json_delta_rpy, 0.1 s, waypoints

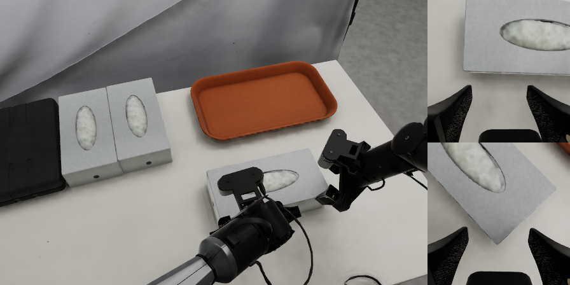R 304 -320 88, 30 29 -91, 69 -72 0, 78. L 268 -128 89, 40 -10 -91, -2 -99 10, 72. Camera 29 18 733, 56 -17 -81, -28 -96 0

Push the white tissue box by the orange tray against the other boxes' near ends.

{"right": {"position": {"x": -2.7, "y": -1.7, "z": -1.9}, "rotation": {"roll": -0.2, "pitch": 0.0, "yaw": 0.4}, "grip": 0.79}, "left": {"position": {"x": 1.3, "y": -1.7, "z": 0.0}, "rotation": {"roll": -0.2, "pitch": -0.6, "yaw": -0.5}, "grip": 0.71}}
